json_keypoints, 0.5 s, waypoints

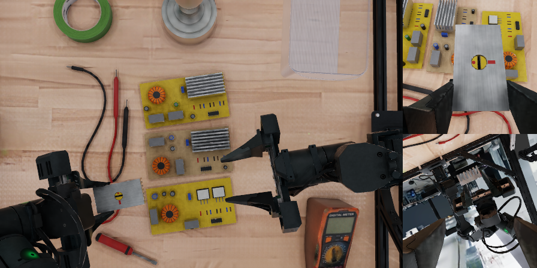R -59 -76 199, -18 97 -15, -90 -10 42, 62. L -99 134 158, 12 -62 -78, -98 -19 0, 44. Camera -4 -11 704, 3 -4 -100, 1 -100 4
{"right": {"points": [-38.2, -192.4, 217.7, -22.5, -71.8, 182.0, -96.1, -79.6, 216.6]}, "left": {"points": [-113.9, 207.9, 251.1, -130.6, 127.7, 157.8, -67.7, 140.0, 158.0]}}

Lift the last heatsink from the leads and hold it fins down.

{"right": {"points": [-38.1, -192.3, 217.5, -20.4, -70.7, 185.7, -98.4, -80.7, 211.5]}, "left": {"points": [-113.6, 203.1, 256.3, -108.1, 126.5, 163.5, -88.5, 130.4, 163.6]}}
